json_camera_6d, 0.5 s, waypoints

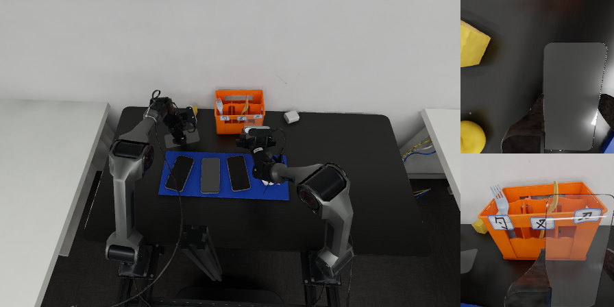R 85 -83 982, -11 -62 78, 99 -2 13, 68. L -203 -71 1085, 15 44 89, 27 84 -47, 68. Camera 921, 0 -49 -87
{"right": {"position": [0.085, -0.083, 0.982], "rotation": [0.059, -0.787, -0.614, 0.992, -0.024, 0.126], "gripper": 0.068}, "left": {"position": [-0.203, -0.071, 1.085], "rotation": [0.951, -0.308, -0.012, 0.267, 0.844, -0.465], "gripper": 0.068}}

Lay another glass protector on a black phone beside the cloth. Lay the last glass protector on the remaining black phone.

{"right": {"position": [0.066, -0.048, 0.953], "rotation": [0.107, -0.944, -0.313, 0.925, -0.020, 0.378], "gripper": 0.063}, "left": {"position": [-0.203, -0.062, 1.050], "rotation": [0.892, -0.443, 0.089, 0.433, 0.781, -0.450], "gripper": 0.063}}
